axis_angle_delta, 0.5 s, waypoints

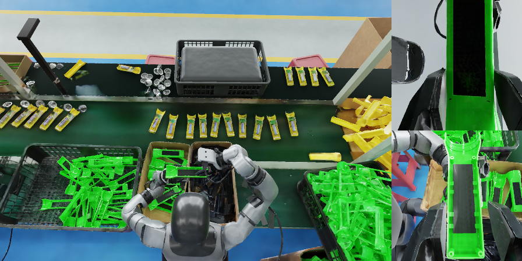R 230 -3 362, -7 77 -64, 100 5 -4, 39. L 226 58 328, -12 -61 78, 98 3 18, 41. Camera -97 0 1197, 51 1 -86, 3 -100 1

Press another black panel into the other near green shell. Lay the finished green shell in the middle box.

right position: 1.4 -4.1 0.9; rotation: 0.99 0.14 -0.01 10.6; gripper: 4.0
left position: 3.3 1.7 -2.2; rotation: 0.00 1.00 0.09 25.4; gripper: 0.0
